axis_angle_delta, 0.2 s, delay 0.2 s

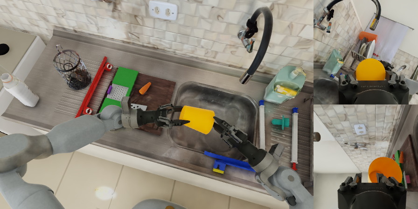R 469 -27 336, 47 88 9, -1 10 -99, 37. L 474 67 314, 25 -95 18, -86 -14 49, 72. Camera 173 102 1025, 40 11 -91, 27 -96 0

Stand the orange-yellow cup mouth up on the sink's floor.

right position: 0.6 1.2 0.2; gripper: 3.6
left position: 0.0 0.0 0.0; gripper: 3.1
